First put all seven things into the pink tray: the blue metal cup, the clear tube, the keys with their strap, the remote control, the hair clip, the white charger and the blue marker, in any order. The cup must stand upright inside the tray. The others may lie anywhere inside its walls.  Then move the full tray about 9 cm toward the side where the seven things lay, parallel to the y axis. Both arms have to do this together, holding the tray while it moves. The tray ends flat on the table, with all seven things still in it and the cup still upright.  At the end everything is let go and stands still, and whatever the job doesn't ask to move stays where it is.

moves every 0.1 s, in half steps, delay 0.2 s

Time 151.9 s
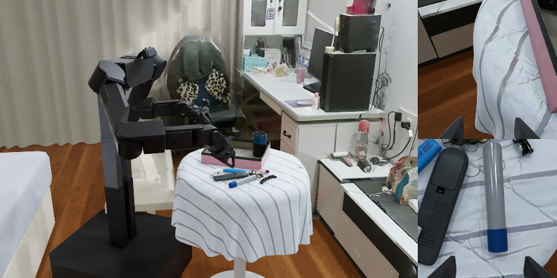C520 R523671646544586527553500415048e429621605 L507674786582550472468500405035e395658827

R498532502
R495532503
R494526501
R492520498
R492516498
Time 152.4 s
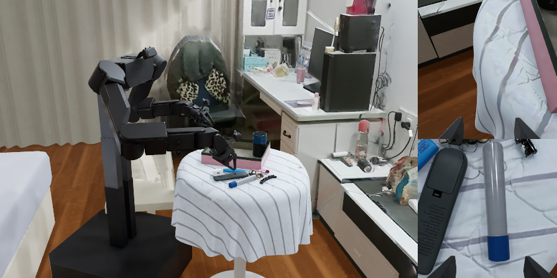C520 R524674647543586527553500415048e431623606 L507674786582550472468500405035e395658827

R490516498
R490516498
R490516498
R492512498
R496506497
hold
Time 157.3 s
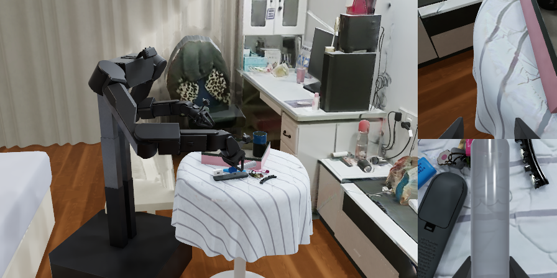C520 R534678654539587529561500421023e443625615 L507674786582550472468500405035e395658827

R505492599502480498490
R502496592500480500490
R501496588498480500490
R502494590500480498490
R502494590500480498490
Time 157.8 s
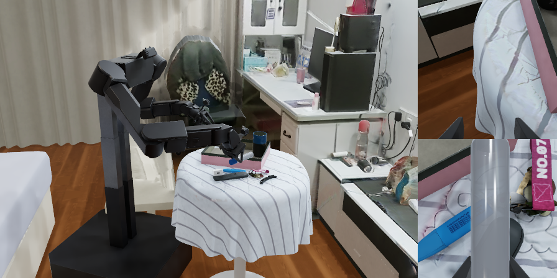C520 R534677673534587536571501429023e449627621 L507674786582550472468500405035e395658827

R501496586498480498490
R501496586496480499490
R501498586498480500490e535512548
R503496586498480498490e535512552
R503498586502484498490
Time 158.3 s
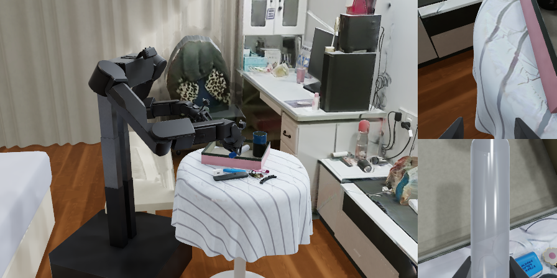C520 R533676693529587541581501441023e456629629 L507674786582550472468500405035e395658827

R500504580500486500490
R501508578498484502490
R498510583498482502490
R502512582496482499490
R505514576496484499490
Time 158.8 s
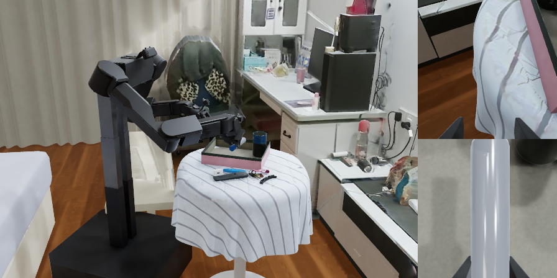C520 R533676712523586546588501453023e463630640 L507674786582550472468500405035e395658827

R503530568498484502490
R503546558496484499490
R502536529496492501490
R502540513495494503490
R501544504498494502490
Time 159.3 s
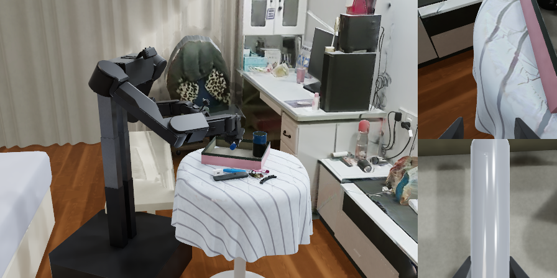C520 R533681729517586548594500466023e470630652 L507674786582550472468500405035e395658827

R501552504496494501490
R498534508
R497530505
R496528507
R495530507
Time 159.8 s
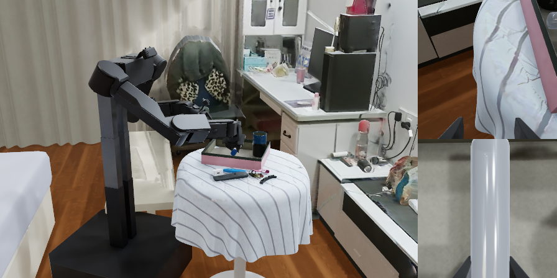C520 R534688729516586549595500469023e471630656 L507674786582550472468500405035e395658827

R492526509
R490526508
R490528510
R488530510
R488520510498498502516
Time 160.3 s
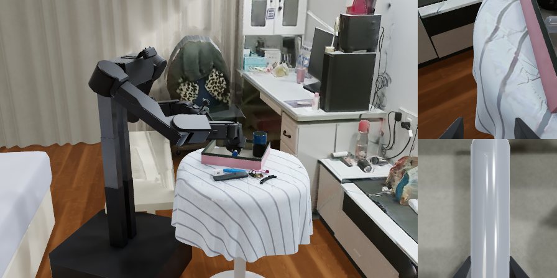C520 R535692729517586549595499469023e472630658 L507674786582550472468500405035e395658827

R490510510498498502516
R490506510498498502515
R492508509
R492506511
R492506511
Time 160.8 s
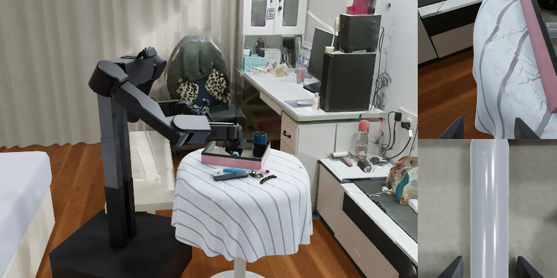C520 R535693728516586548595500468038e471631658 L507674786582550472468500405035e395658827

R492506511
R492506511
R492506511
R492506509
R495504505
R498502502
R498502502
hold
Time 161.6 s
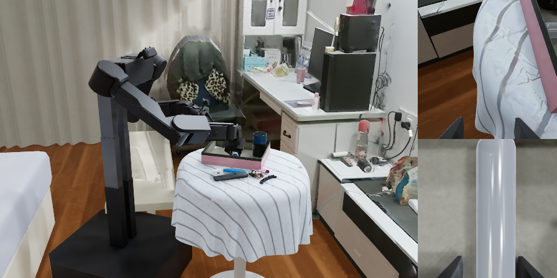C520 R534694729516587548595500469038e472631659 L507674786582550472468500405035e395658827

R498502502
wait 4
R498466502498496502500
R498432502496494501500
R503404486491488496500
R510388461485486493500
R512404431485488491507
R504436411485492493507
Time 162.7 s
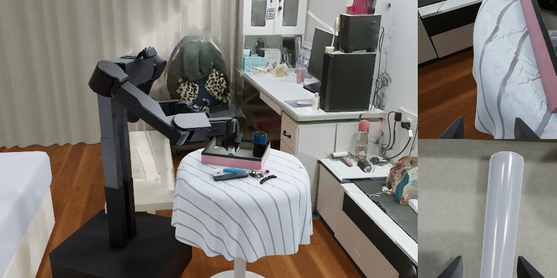C520 R529686732508590542597502477038e472629657 L507674786582550472468500405035e395658827

R491468400484494497506
R489476404484490497500
R486478405484490497500
R488480406484492497500
R484482405484490497506
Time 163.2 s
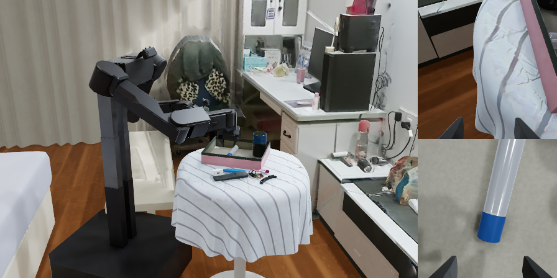C520 R524677716504595531600499490046e471622646 L507674786582550472468500405035e395658827

R486482405482490496506
R486480405482490496506
R486478407482490496500
R484480405484492497500e483442444
R484480407484492497500e482438445
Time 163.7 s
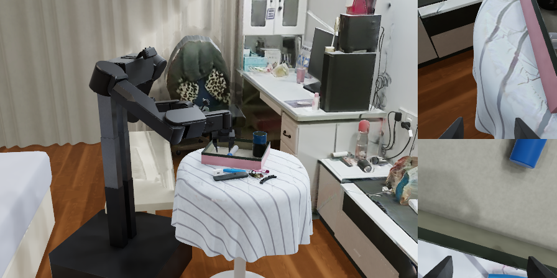C520 R516678699500598518600499503053e467618636 L507674786582550472468500405035e395658827

R496478428487496495500
R497484442491498496505
R493490445491494496505
R493490435489496496500e486464469
R502488441491500496500e489462473
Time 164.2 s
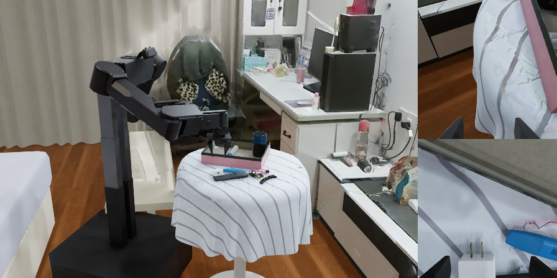C520 R511677687499600510599500512056e464611629 L507674786582550472468500405035e395658827

R507490453491500496500
R511494464493500495500
R509502463493502496500
R507502465495502497500
R507504467495502497500
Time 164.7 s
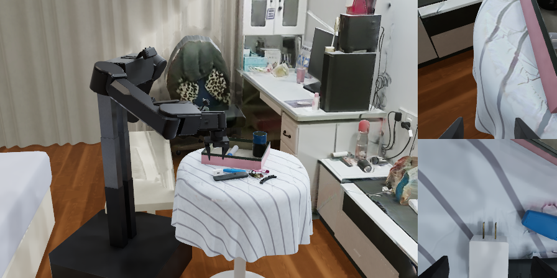C520 R509679681499600504599501517058e463609626 L507674786582550472468500405035e395658827

R504506468495504497500
R502510468496504499500
R502506470
R506500469496506497500
R508496469496506497500
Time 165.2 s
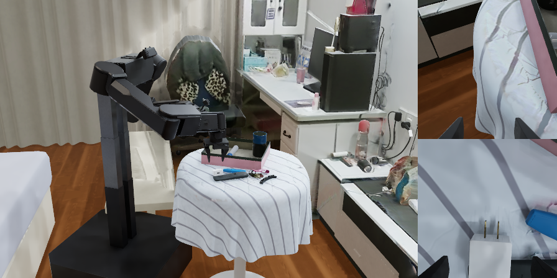C520 R508681680499600502598500520058e463610626 L507674786582550472468500405035e395658827

R506496471496506497500
R505494473498506498500
R505496473
R506494479
R505494493
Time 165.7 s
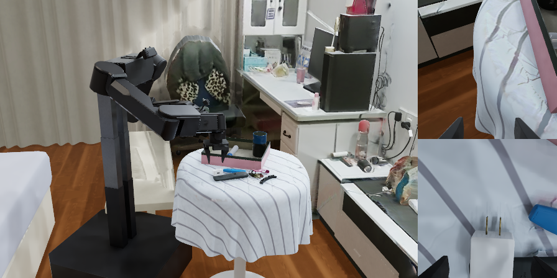C520 R508682678499600501598500519058e462610626 L507674786582550472468500405035e395658827

R507494497
R505494497
R505496497
R503498496
hold
